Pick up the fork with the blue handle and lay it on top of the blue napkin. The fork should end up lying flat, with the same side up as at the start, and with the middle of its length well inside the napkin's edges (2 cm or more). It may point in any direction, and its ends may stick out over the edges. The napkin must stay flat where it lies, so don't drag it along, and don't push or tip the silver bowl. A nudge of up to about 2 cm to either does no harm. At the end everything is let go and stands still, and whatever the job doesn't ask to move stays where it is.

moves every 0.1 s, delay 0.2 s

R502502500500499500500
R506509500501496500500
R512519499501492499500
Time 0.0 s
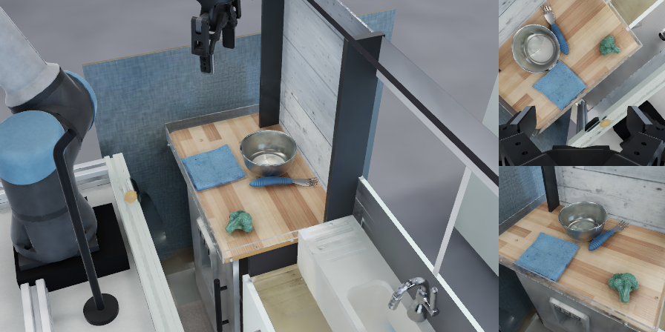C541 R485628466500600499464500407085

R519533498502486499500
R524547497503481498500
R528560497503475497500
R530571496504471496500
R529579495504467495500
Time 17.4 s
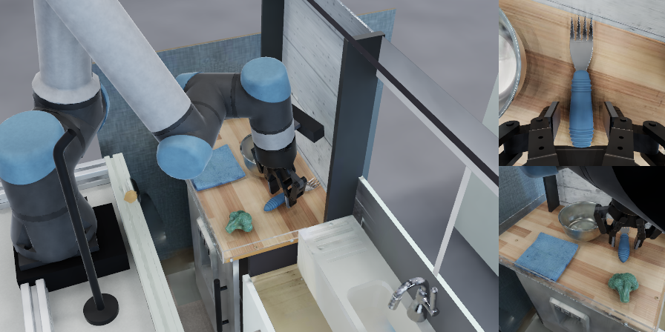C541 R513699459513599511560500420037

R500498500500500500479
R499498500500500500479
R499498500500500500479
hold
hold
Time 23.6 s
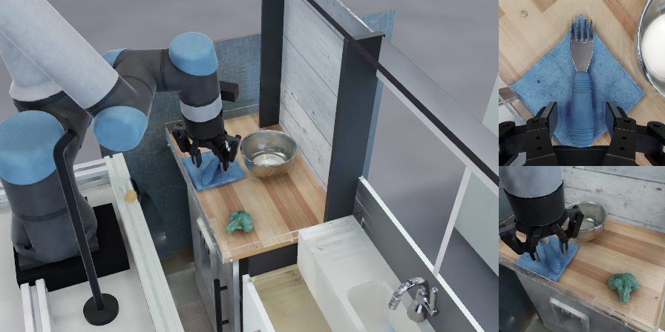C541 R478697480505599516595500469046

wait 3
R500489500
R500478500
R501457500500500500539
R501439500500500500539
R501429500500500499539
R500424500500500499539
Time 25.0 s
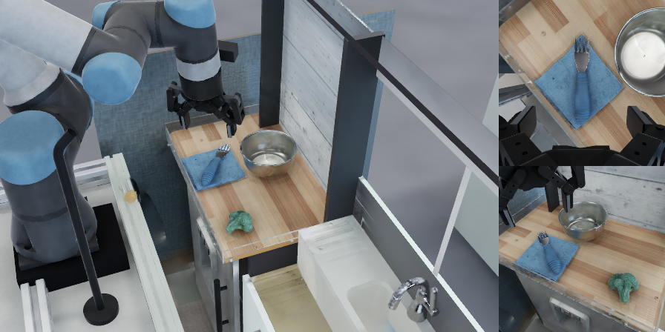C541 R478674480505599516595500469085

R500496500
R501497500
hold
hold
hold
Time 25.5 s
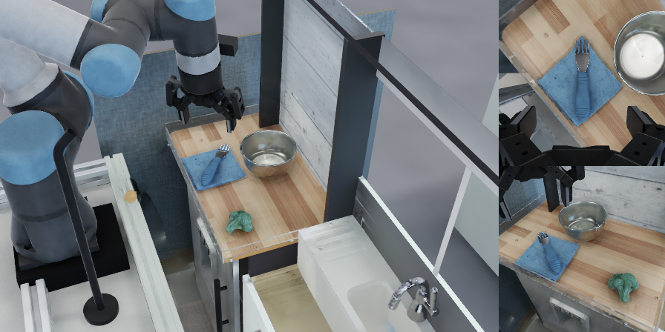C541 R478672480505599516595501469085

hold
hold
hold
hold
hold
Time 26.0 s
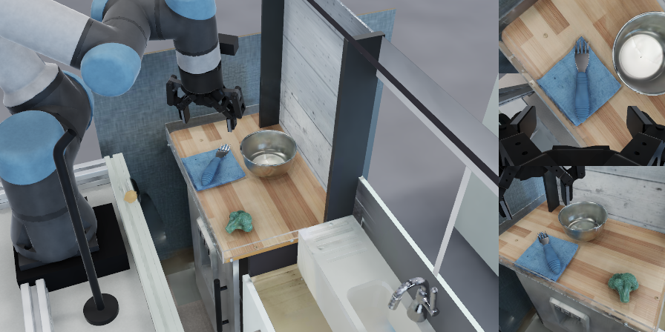C541 R478672480505599516595500469085

hold
hold
hold
hold
hold
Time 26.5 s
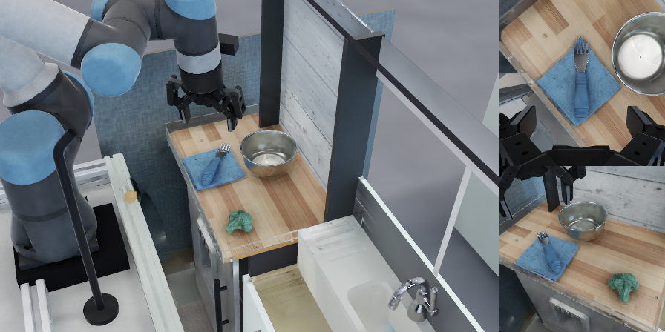C541 R478672480505599516595500469085

hold
hold
hold
hold
hold
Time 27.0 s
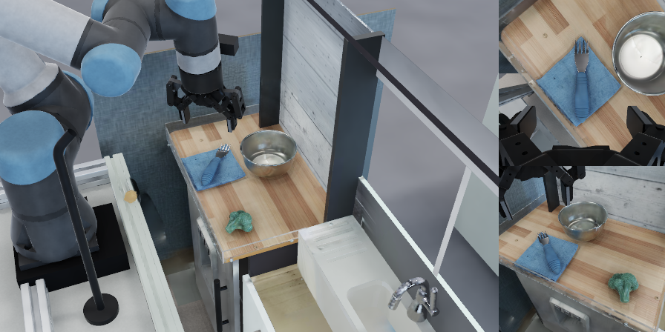C541 R478672480505599516595500469085

done
